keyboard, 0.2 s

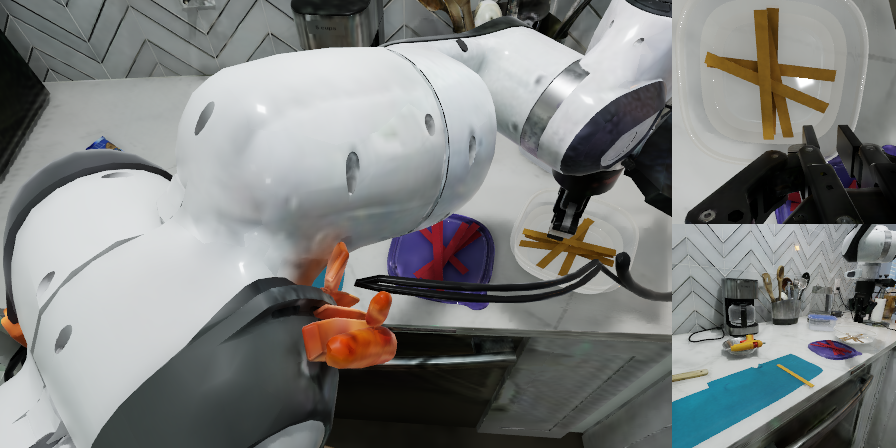R 249 591 386, 0 100 0, -45 0 -89, 21. Camera 702, -10 81 57, 99 12 0

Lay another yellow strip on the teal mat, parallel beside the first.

> d31 f24 w19 k3 l1 z6
